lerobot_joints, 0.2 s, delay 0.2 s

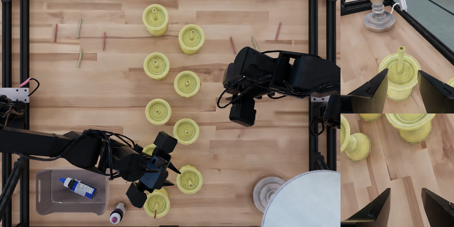R joints -17 79 52 -42 -14 3, 49 -167 108, -13 41 -90, 94 -24 -25, 31. L joints -15 103 59 14 11 6, -168 -11 134, -42 -75 -51, -88 48 1, 29. Camera -7 -5 852, 0 0 -100, 0 -100 0
{"right_j1.pos": -17.2, "right_j2.pos": 79.1, "right_j3.pos": 52.4, "right_j4.pos": -42.4, "right_j5.pos": -14.1, "right_j6.pos": 2.5, "right_grip.pos": 39, "left_j1.pos": -15.4, "left_j2.pos": 103.5, "left_j3.pos": 59.1, "left_j4.pos": 13.7, "left_j5.pos": 11.1, "left_j6.pos": 6.4, "left_grip.pos": 37}

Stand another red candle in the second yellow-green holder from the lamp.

{"right_j1.pos": -20.7, "right_j2.pos": 81.1, "right_j3.pos": 53.2, "right_j4.pos": -45.1, "right_j5.pos": -12.5, "right_j6.pos": 5.9, "right_grip.pos": 41, "left_j1.pos": -15.4, "left_j2.pos": 103.5, "left_j3.pos": 59.1, "left_j4.pos": 13.7, "left_j5.pos": 11.1, "left_j6.pos": 6.4, "left_grip.pos": 37}
